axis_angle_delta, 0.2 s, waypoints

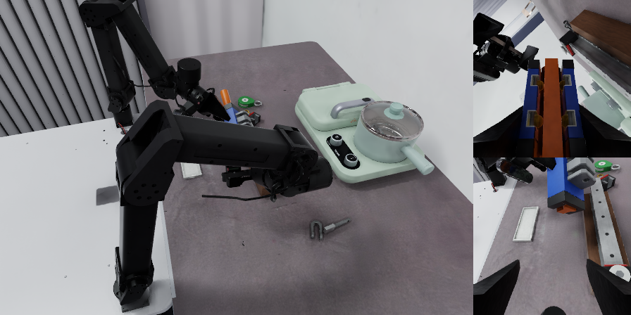R 294 -131 138, -17 81 -56, 98 7 -20, 70. L 301 31 148, 49 -86 -9, 52 38 -76, 52. Camera 136 -619 687, 19 68 -71, 96 -27 -1

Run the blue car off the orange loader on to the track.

right position: 1.5 4.4 1.7; rotation: 0.89 0.42 0.15 8.0; gripper: 7.0
left position: 0.5 0.1 2.1; rotation: 0.04 -0.90 -0.44 24.7; gripper: 4.0
